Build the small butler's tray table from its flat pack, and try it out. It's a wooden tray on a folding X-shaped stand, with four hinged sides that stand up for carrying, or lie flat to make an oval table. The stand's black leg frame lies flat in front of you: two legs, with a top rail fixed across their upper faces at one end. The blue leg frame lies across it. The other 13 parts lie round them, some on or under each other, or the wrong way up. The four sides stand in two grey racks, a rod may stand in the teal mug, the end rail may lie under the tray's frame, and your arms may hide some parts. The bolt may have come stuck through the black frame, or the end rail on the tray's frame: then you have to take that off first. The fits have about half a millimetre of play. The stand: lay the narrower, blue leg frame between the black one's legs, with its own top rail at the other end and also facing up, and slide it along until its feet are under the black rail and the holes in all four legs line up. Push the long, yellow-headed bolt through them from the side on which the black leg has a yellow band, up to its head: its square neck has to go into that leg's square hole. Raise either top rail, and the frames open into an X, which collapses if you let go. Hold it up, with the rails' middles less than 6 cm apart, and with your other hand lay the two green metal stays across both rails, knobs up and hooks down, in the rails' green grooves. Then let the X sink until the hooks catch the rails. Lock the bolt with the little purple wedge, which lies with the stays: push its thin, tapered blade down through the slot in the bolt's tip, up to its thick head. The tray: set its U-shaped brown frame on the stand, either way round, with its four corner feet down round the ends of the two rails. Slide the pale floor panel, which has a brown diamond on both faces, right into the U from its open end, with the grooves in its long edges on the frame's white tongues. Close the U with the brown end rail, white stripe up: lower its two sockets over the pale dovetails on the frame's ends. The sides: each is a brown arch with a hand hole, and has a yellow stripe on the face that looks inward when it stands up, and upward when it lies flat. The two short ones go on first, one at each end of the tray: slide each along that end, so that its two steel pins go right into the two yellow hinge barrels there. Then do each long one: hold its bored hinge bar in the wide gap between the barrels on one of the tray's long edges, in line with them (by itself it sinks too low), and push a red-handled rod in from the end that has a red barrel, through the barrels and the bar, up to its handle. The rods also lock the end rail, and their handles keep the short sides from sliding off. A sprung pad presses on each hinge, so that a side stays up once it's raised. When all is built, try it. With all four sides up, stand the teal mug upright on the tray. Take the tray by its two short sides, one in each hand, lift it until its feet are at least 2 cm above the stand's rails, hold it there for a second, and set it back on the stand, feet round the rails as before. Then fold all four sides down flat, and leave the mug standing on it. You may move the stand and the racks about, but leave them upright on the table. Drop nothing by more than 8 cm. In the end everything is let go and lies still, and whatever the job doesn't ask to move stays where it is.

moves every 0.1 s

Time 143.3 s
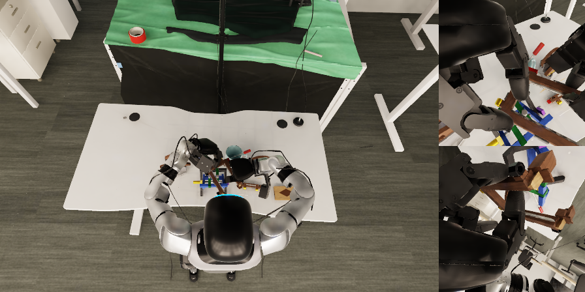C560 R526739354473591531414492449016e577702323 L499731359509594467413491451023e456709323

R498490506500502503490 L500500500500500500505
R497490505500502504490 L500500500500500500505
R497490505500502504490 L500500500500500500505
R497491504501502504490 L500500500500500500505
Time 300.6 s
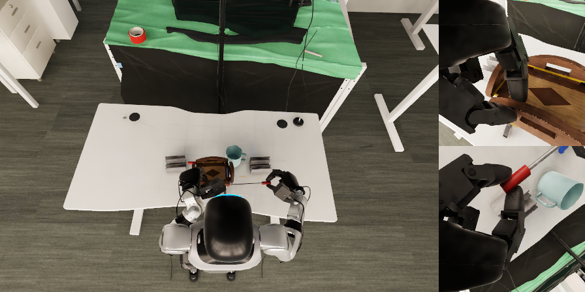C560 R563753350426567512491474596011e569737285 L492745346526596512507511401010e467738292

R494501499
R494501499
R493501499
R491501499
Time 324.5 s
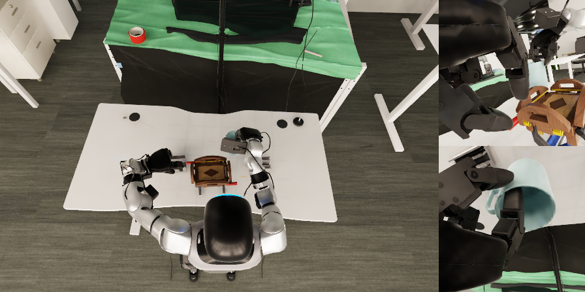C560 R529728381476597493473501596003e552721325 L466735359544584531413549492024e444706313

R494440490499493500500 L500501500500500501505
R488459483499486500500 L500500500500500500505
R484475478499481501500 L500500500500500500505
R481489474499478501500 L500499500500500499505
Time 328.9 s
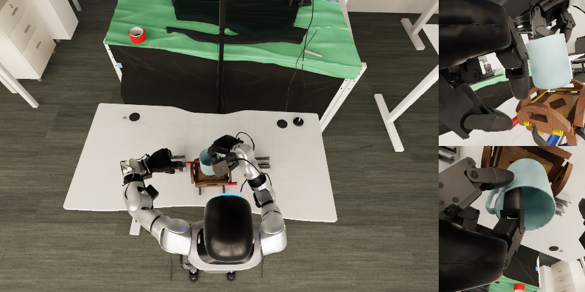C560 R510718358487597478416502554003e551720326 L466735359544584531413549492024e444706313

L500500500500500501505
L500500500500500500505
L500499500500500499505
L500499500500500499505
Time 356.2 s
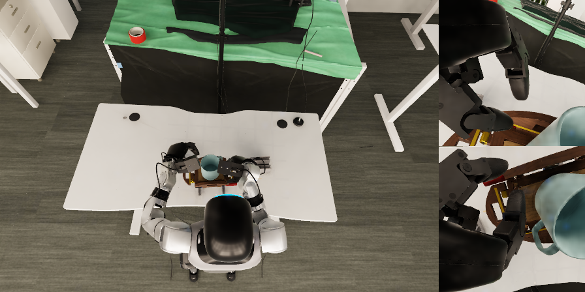C560 R520739350462583460464526589025e548735309 L482741373552584514484525404023e451725306

hold
hold
hold
R499502499 L501502500
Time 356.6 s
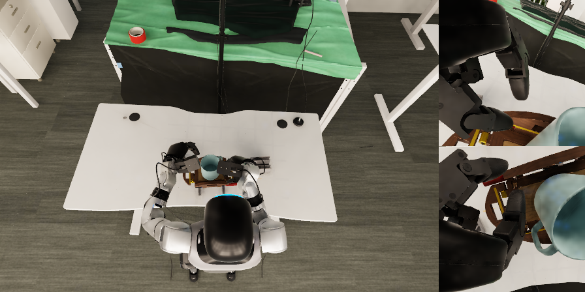C560 R520739350462584460464526589025e548735309 L483741373552584514484525405023e452725306

R497505498 L503504501
R497507497 L504507501
R498506497 L503507500
R498507496 L503507500
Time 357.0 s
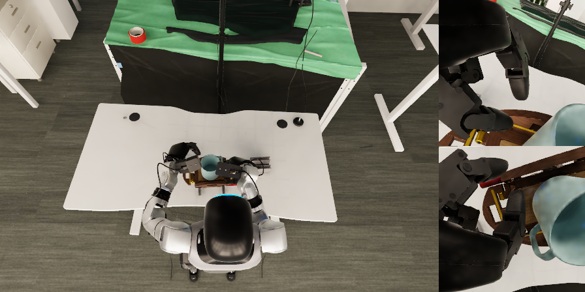C560 R519741350462584461464526590025e547736308 L484742373553584514485526405023e452725307

R497507496 L503508500
R497508495 L504510500
R498506496 L504508500
R499505494 L503507501
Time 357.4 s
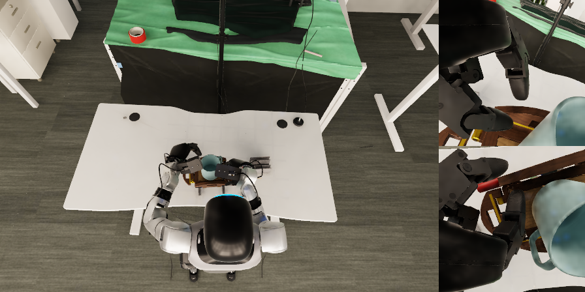C560 R519743349462583461464526590025e547737306 L485744374553584514485526405023e453726307

R499502493 L503506503
R499501493 L502505503
R499500492 L501503504
R499500491 L500502505
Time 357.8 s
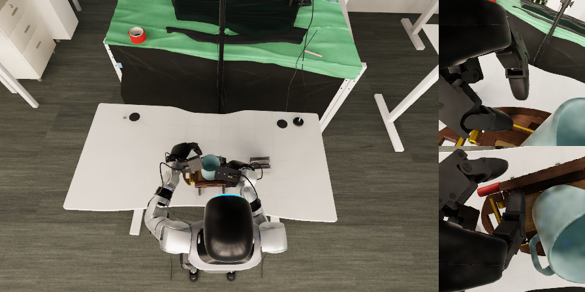C560 R518743347462584461464525590025e547737305 L485745375552584515485526405023e454726308

R499500492e505501498 L500501505
R499500492e506501498 L500502505
R499501490 L500503505
R499500491 L500503505
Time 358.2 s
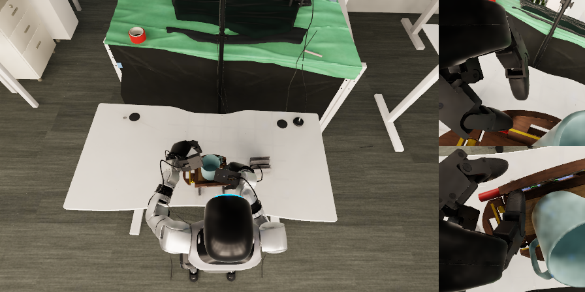C560 R518743345461584462464525590025e548738304 L485745377552584515485526405023e455725310

R500502491 L501503505
R501503491 L500503506
R501504492 L501503505
R501504492 L501504505
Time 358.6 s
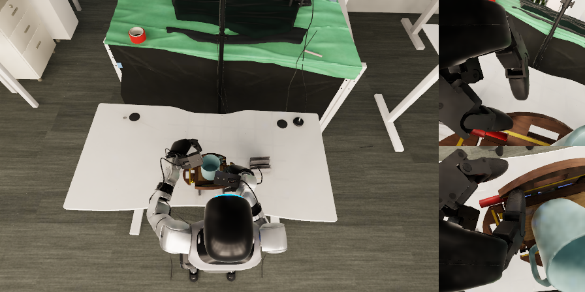C560 R518743342461584461464525590025e548738302 L485745380552584514485526405023e456724312

R502505492 L501505505
R502505492 L500505504
R502506493 L500506504
R501506494 L500506504
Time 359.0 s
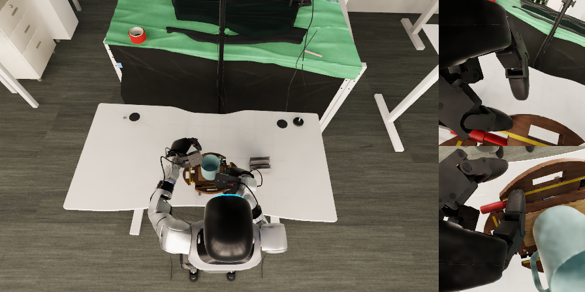C560 R518745340461583461464526590025e549739300 L484746381552584515485526405023e457723313

R501505494 L501506503
R501503496 L501504501
R502502498 L502503500
R502502498 L502501500
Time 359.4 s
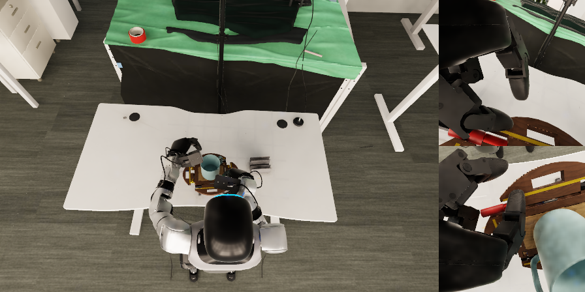C560 R518745339461584461464525590025e549739299 L484747382552584514485526405023e457723314

R502502498
R501502498
hold
hold
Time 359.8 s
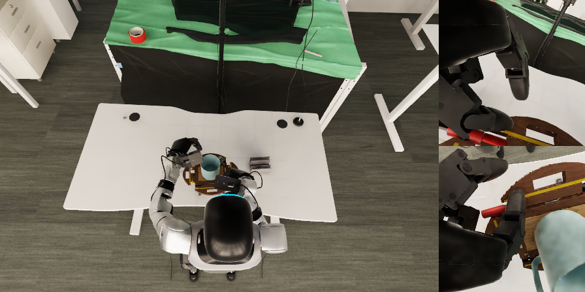C560 R518746339462584461464526590025e549739299 L485747382552584514485526405023e457723314

hold
hold
hold
R500493500 L499492500
R500485500 L499483500
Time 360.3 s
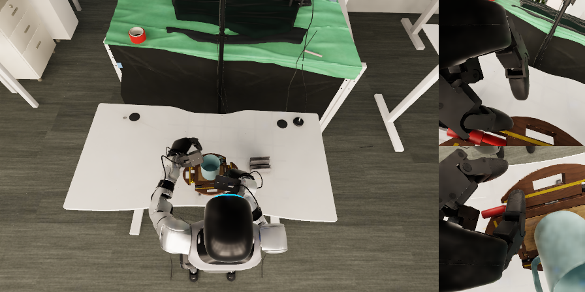C560 R518745339462583460463526589025e549739299 L485747382552585514484525405023e457723314

R510483504502502500500 L488480491498499501500
R519485507503503500500 L477481482496498502500
R519490507503503500500 L478487482496499501500
R521491508504503501500 L478491480495499500500
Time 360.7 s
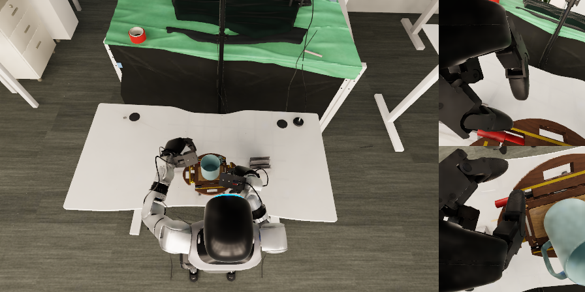C560 R523740340462585464466523591025e552738301 L478741377548587511483521404023e451721310

R524492510505503501500 L474494478494499500500
R527493511506504501500 L470495476494498501500
R529494512507504501500 L471494476495499500500
R532495512507504501500e525496497 L470494475495499501500
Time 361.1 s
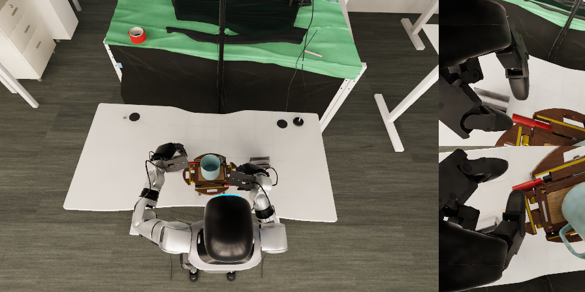C560 R532738344461587472469517594025e558738301 L468741368545589505484514402023e445720303

R531495513507504500500e525495497 L470493476495499501500
R531494513507504501500 L471493476495499501500
R530494512507504501500 L470493476495499501500
R531495512506505501500 L471494478495499501500
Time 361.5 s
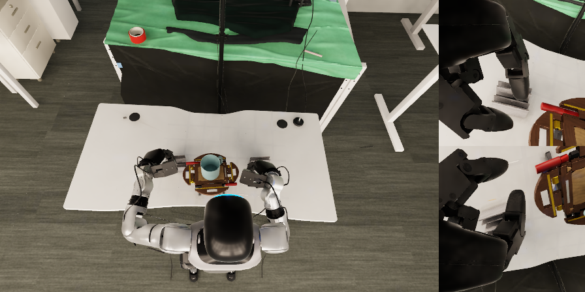C560 R542737347460590480473509596025e565736299 L458739360542591499484506401023e440716296

R521497509504504501500 L481494486
R518498508503504501500 L484495488498499499500
R517498507503503500500 L483496488498498500500
R519498507503503500500 L482496487497498500500
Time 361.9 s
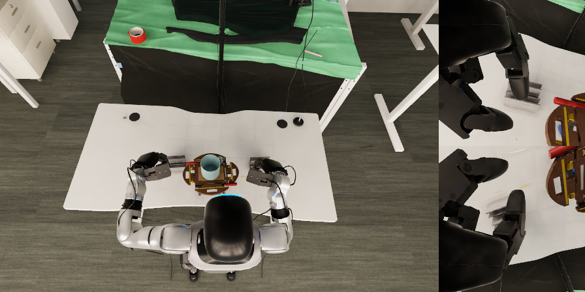C560 R548736350459590485475505597025e568736298 L453738355541591496484503401024e437714292

R516498506503503500500 L485496490
R514499505502503500500 L487497492498499500500
R512499504502503500500 L488498493
R512499504 L489498493
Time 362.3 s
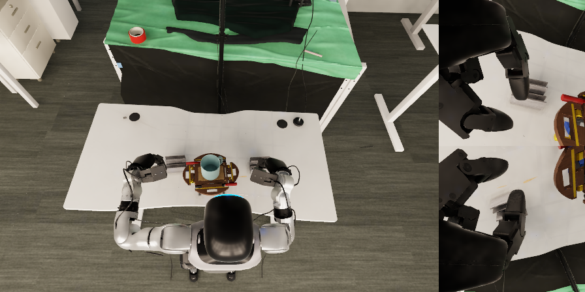C560 R551736351459590488476502597025e569735298 L450738353540591494483501401024e436713290

R511498504 L489498492498498500500
R511498504501502500500 L489497493498498500500
R510498504 L490497494
R508498503 L492498496
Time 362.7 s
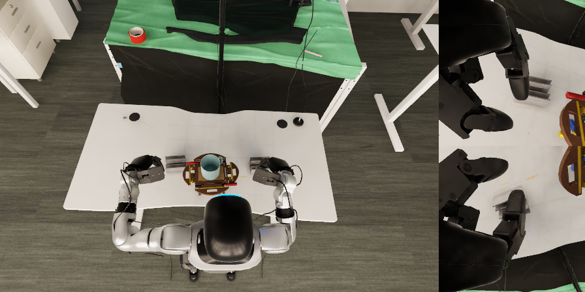C560 R553736352459591489477501597025e570735298 L448738351540592493483500401024e436712289

R506499502 L494499497
R504499502 L495499498
R504499502 L495499498
R504499501 L495499498
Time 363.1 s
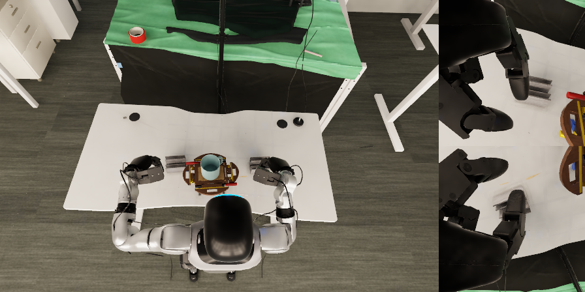C560 R554736352459591489477501597025e570735298 L448737351540592493483500401024e436712288

R504499501 L495499498
R504499501 L497499498
R502499501 L498499499
hold
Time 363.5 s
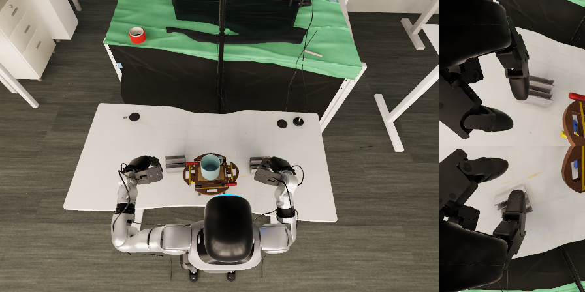C560 R554736352459591490478501598025e570735298 L447737350540591493485500401024e436711288

hold
hold
hold
hold
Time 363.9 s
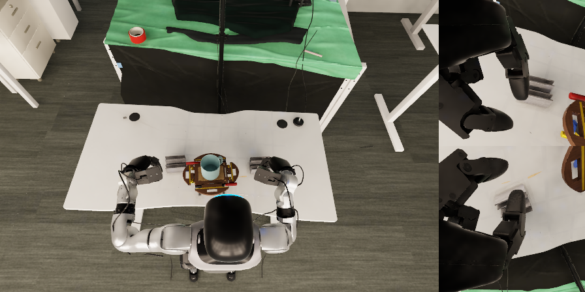C560 R554736352459591490478501598025e570734298 L447737350540591493485500401024e436711288

hold
hold
hold
hold
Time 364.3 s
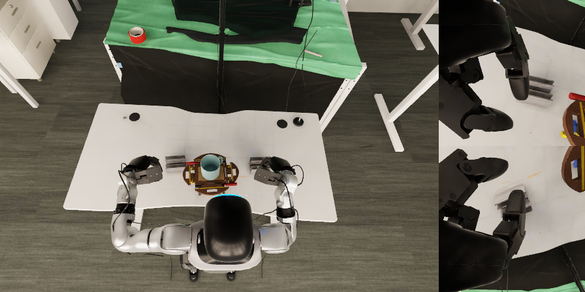C560 R554736352459591490478501598025e570734298 L447737350540591493485500401024e436711288

hold
hold
hold
hold
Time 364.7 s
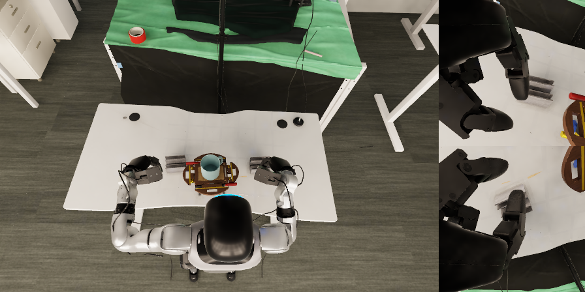C560 R554736352459591490478501598025e570734298 L447737350540591493485500401024e436711288

done
